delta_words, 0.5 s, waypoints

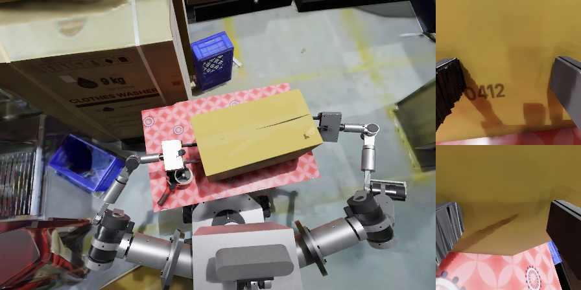R 440 977 394, -92 34 19, -8 -65 76, 72. L -107 981 251, 95 26 19, 19 3 -98, 72. Camera 1116, 0 96 28, 100 0 0

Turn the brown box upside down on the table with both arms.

R left 2 down 2 near 27 tipleft 2 open 1 L left 6 up 2 away 20 tipnear 1 cw 3 tipleft 2
